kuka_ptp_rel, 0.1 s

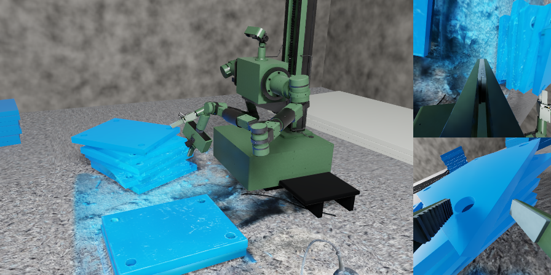R joints 70 -81 -74 -126 26 40 7, 397 -394 245, 93 1 -37, -11 -94 -31, 86. L joints 9 56 -1 -115 -73 65 -107, 455 163 279, 19 -39 -90, 36 -83 43, 0. Camera 938 1742 965, -32 -88 -34, -94 34 0

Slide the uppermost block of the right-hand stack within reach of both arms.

R: GRIP(85.9)
L: PTP_REL {A1 -0.26, A2 0.73, A3 -0.11, A4 0.45, A5 0.23, A6 0.09, A7 -1.03}
L: GRIP(0.1)
